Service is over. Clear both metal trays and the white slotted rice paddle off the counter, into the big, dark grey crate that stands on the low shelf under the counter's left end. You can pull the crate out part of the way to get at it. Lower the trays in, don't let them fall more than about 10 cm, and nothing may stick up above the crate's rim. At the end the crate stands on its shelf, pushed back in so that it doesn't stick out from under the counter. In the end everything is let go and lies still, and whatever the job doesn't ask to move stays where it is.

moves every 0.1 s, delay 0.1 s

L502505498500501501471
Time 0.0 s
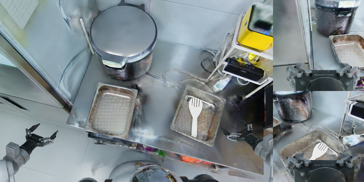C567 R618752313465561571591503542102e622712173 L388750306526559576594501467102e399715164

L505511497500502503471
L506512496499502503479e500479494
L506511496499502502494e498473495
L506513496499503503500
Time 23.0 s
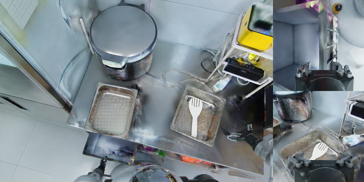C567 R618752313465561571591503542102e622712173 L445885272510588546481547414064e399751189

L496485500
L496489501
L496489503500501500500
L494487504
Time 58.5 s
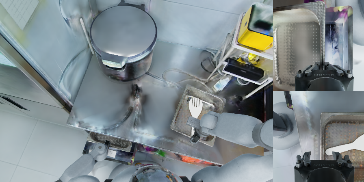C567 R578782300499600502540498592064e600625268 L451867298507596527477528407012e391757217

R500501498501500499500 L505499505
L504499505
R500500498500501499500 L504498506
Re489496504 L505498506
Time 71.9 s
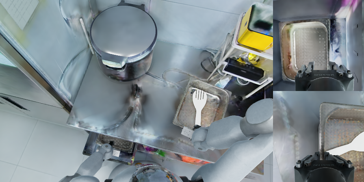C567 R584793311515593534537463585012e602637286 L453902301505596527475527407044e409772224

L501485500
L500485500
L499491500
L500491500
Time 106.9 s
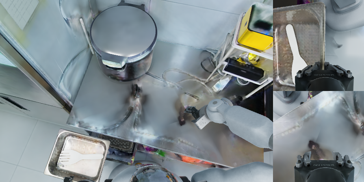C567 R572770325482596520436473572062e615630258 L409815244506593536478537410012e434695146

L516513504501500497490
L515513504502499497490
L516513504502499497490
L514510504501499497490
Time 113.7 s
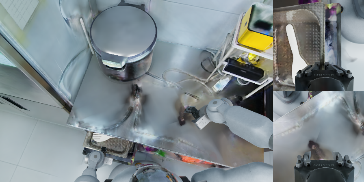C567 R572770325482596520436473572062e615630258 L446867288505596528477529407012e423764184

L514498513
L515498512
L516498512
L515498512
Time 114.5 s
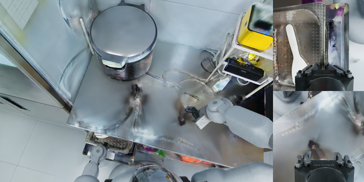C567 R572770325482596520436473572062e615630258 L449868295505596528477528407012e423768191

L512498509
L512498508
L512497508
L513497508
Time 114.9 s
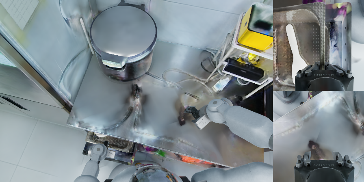C567 R572770325482596520436473572062e615630258 L449868297505596528477528407012e423769193

L513497508
L513497508500501498490
L513497508e497504511
L514497509
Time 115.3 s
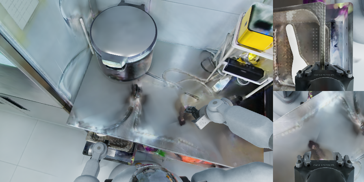C567 R572770325482596520436473572062e615630258 L450868299505596527477527407012e423770195

L513498508
L511498508
L510497506
L511496504
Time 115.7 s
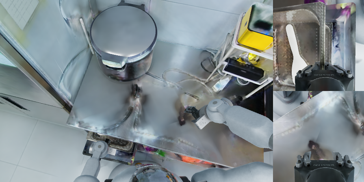C567 R572770325482596520436473572062e615630258 L450868301505596527477527407012e423771197

L511497504
L511497504
L511496504
L508497503
L505497503
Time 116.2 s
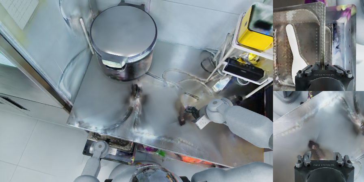C567 R572770325482596520436473572062e615630258 L452868301506596527477528407012e423771197

L503498502
L502499501
hold
hold
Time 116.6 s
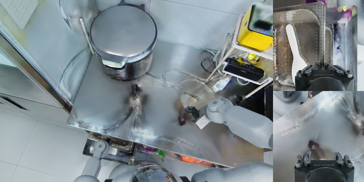C567 R572770325482596520436473572062e615630258 L453868302507596528477528407012e423771197

hold
L500506501
L501512501
L500514498
L499515497500501499490
L499516499
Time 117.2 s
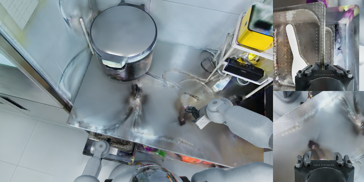C567 R572770325482596520436473572062e615630258 L454871302508596528477530407012e424772198

L498517498
L498517498499500500490
L500516498e496501506
L499517498500500499490e495500506
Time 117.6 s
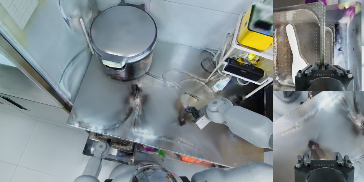C567 R572770325482596520436473572062e615630258 L454877303509595529477530408012e424773199

L497517498
L496514497
L499513498500501499490
L500515499
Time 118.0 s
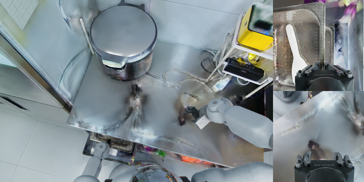C567 R572770325482596520436473572062e615630258 L454882303510595530477531408012e423773201

L499517498
L499517498499500499490
L500516498
L499517498
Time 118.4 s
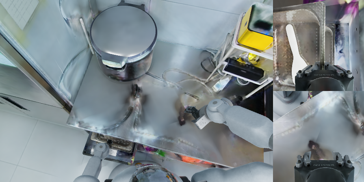C567 R572770325482596520436473572062e615630258 L454888303512595530477532408012e424774203

L499517497500500499490e497501507
L500513497e495500506
L497514497
L497515499500500500490
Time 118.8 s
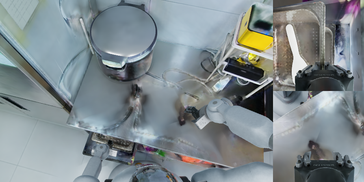C567 R572770325482596520436473572062e615630258 L455893303513594531478533408012e424775205

L498516499
L500517497499501499490
L500518497
L499517498500500499490
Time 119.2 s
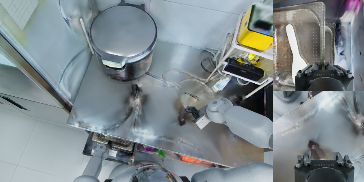C567 R572770325482596520436473572062e615630258 L454899304514594531478534409012e425776208

L499517497
L499514496e497501508
L499514496e497501509
L498515498500501499490
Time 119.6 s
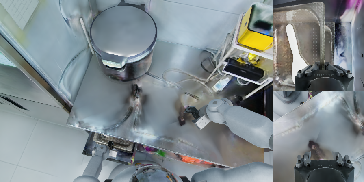C567 R572770325482596520436473572062e615630258 L455904304516593532478535409012e426777211

L496516498
L498517496
L500517496
L500517497
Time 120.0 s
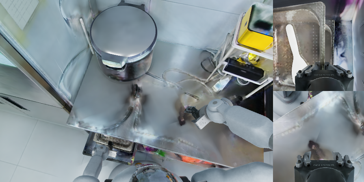C567 R572770325482596520436473572062e615630258 L454910304516593533479536409012e426778214

L499514496
L498514496
L499515496e499501512
L494510494e494499507
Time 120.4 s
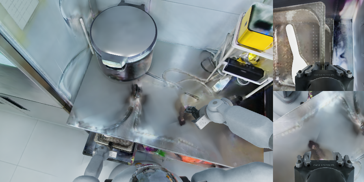C567 R572770325482596520436473572062e615630258 L455915304517593533479536409012e428779217

L487504491
L482502490
L485502490
L491501495
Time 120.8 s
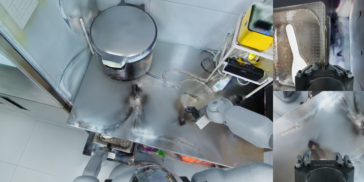C567 R572770325482596520436473572062e615630258 L451917302517593532478535409012e426778218

L494503498499499502490
L495505498498499504490
L496508498496500506490
L498510498496500506490
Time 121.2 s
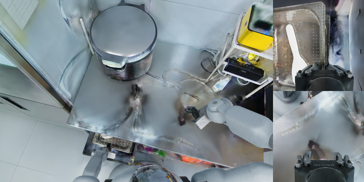C567 R572770325482596520436473572062e615630258 L451918302514594531478533408012e426779219

L498509498496499505490
L497509496497500504490e501501511
L497508497e498500510
L496508496
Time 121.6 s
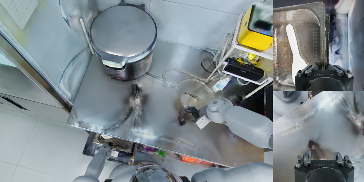C567 R572770325482596520436473572062e615630258 L452920302508596527476529407012e429780223

L495508497499500502490
L497508497
L498506497
L497506497
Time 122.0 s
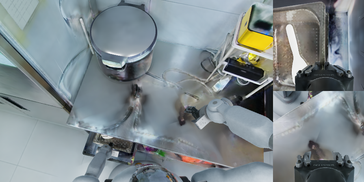C567 R572770325482596520436473572062e615630258 L451923302507596527476528407012e430780225

L497507497
L497507497
L497507497e498500508
L498507497e497500509
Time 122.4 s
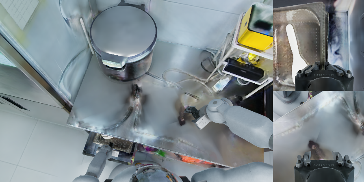C567 R572770325482596520436473572063e615630258 L452925302507596527476528407012e430781227

L496507497
L494507497
L496506496
L498504496
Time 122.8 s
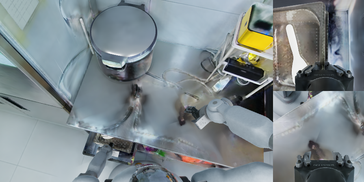C567 R572770325482596520436473572062e615630258 L451926303507596527476528407012e430781229

L498502497
L498502497
L498502496
L498502496
L498502497
L498502497
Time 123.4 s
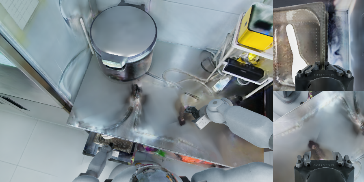C567 R572770325482596520436473572062e615630258 L451927303507596527476528407012e431781230

L498501497
L499501498
L499501498
L499500498
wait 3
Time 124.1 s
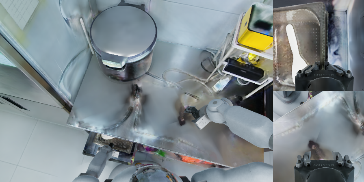C567 R572770325482596520436473572063e615630258 L451927302507596526475527407012e431781230

hold
L499500501500500500533
L499500501500500500533
L499500499499500500527
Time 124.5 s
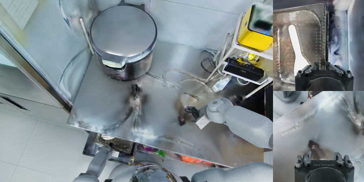C567 R572770325482596520436473572062e615630258 L451927302507596527475527407026e431781230

L500500499499500500509
hold
hold
hold
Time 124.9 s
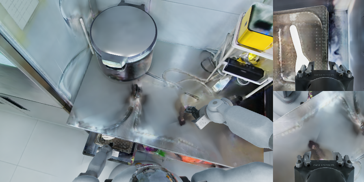C567 R572770325482596520436473572063e615630258 L451927302507596526475527407043e430781230

hold
L500495499
L500489500
L501485501
L502484502
L502489501
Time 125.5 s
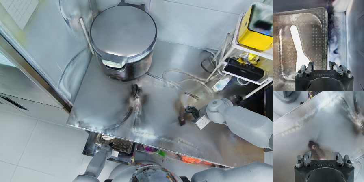C567 R572770325482596520436473572063e615630258 L451923301507597525475526407043e428780227

L501489501
L500487500
L500484501
L501484502
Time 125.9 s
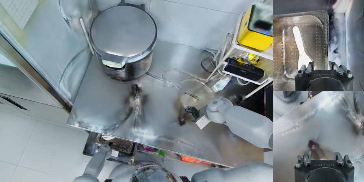C567 R572770325482596520436473572063e615630258 L451918301507597525475526407043e425779224

L501484501
L501484501
L501484501
L501484501
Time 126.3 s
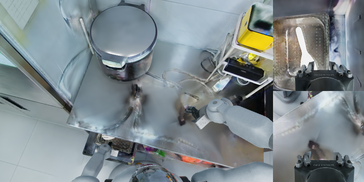C567 R572770325482596520436473572063e615630258 L451912301507597525475526407043e421777220

L501490501
L501490501
L500488500e490495498
L500485501e489495497
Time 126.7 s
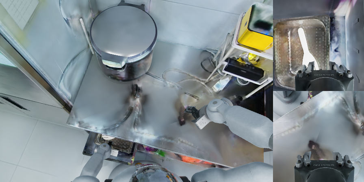C567 R572770325482596520436473572063e615630258 L451907302507596525475526407043e419776218

L501484500
L503484499
L500485501
L501485501
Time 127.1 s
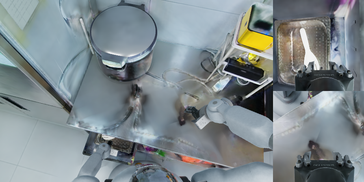C567 R572770325482596520436473572063e615630258 L451901301507596525475526407043e415774216

L501484501
L501490500
L501490501
L500488499
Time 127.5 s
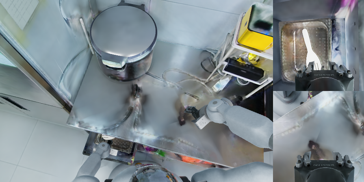C567 R572770325482596520436473572063e615630258 L451897302507596526475527407043e413772215

L500485500
L500484501
L500484501
L501484501
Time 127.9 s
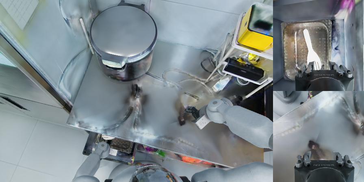C567 R572770325482596520436473572063e615630258 L451891301507596525475526407043e411771213

L501484500
L501484500
L500490501
L501490501
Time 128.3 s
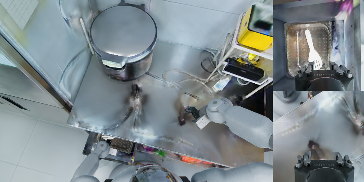C567 R572770325482596520436473572063e615630258 L451885302507596526475526407043e408769212

L500488499
L500485500
L500484500
L500490500
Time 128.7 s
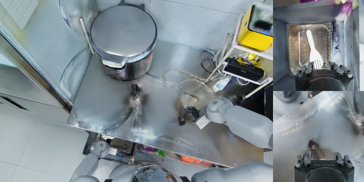C567 R572770325482596520436473572063e615630258 L451880301507596525475526407043e407768211

L501496501
hold
hold
hold
L499499494503499500460
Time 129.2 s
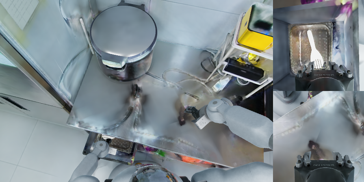C567 R572770325482596520436473572063e615630258 L451879302507596526475527407043e406767210

L498499488505499499460
L497500485504500499469
L496499489504500499488
L496498489505500499500
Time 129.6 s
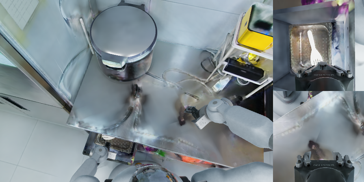C567 R572770325482596520436473572063e615630258 L451879297508595531476532408000e405764204

L496499486505500499500
L497499485506500498500
L496499486506500498500
L496500485505500499500
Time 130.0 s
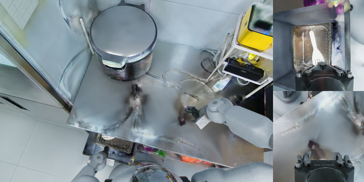C567 R572770325482596520436473572063e615630258 L450878292510591539477540411000e403760197

L497499487505500499500
L496499486505499499500
L495499486505499499500
L496499486505500499500
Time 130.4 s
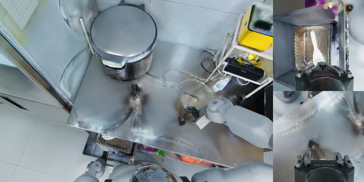C567 R572770325482596520436473572063e615630258 L449878287511588546479548415000e402755191

L495500485505500499500
L495500485505500499500
L496500484505500499500
L496500484505500499500
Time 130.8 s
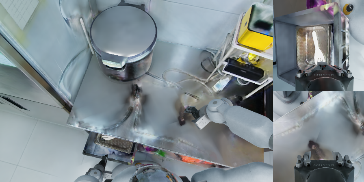C567 R572770325482596520436473572063e615630258 L448877281512584553480555419000e402751185

L497501484504500499500
L497501485505500498500
L497501485506500498500
L496503482505500499500
